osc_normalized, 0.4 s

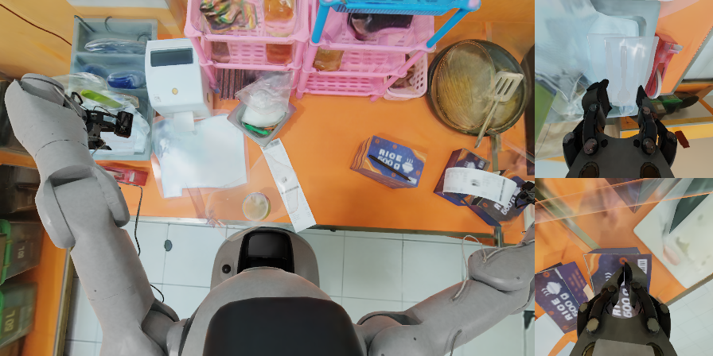R 362 -836 75, 31 -30 -90, -70 -71 0, 0. L 460 514 141, -9 -1 -100, -100 -2 9, 44. Camera 285 13 931, 10 0 -100, 4 -100 0

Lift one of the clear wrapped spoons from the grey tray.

[0.012, 0.065, 0.223, 0.010, -0.011, 0.008, 0.14, 0.057, 0.001, 0.003, 0.000, 0.000, 0.000, 0.28]
